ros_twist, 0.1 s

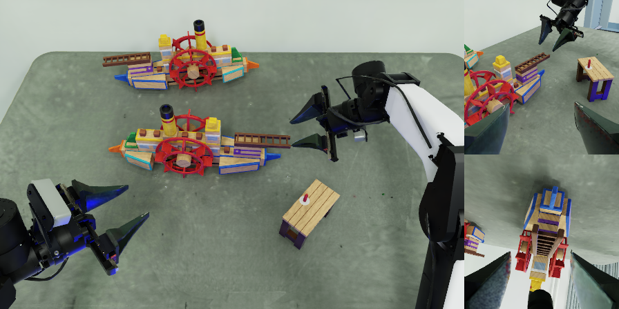R 461 -145 127, 12 77 -62, -99 2 -17, 51. L 238 152 225, 63 -73 -28, -76 -65 -4, 59. Camera -7 -8 715, 57 0 -82, 1 -100 0

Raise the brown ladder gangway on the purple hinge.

right_twist: {linear: {x: -0.003, y: -0.004, z: 0.017}, angular: {x: -0.02, y: -0.07, z: 0.02}}
right_gripper: {position: 0.050}
left_twist: {linear: {x: -0.047, y: 0.000, z: -0.032}, angular: {x: -0.30, y: -0.10, z: 0.09}}
left_gripper: {position: 0.060}
